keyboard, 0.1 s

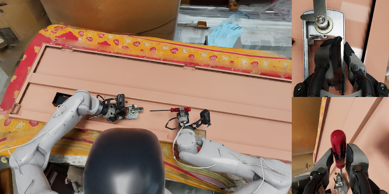R 187 1010 462, 6 44 89, 26 86 -44, 21. L -112 1079 458, 73 69 2, 7 -5 -100, 3. Camera 1146, 1 88 47, 100 -1 0

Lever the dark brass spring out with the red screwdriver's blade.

R> d13 f6 s2 k6 e1 j3 x21 L> s1 x3
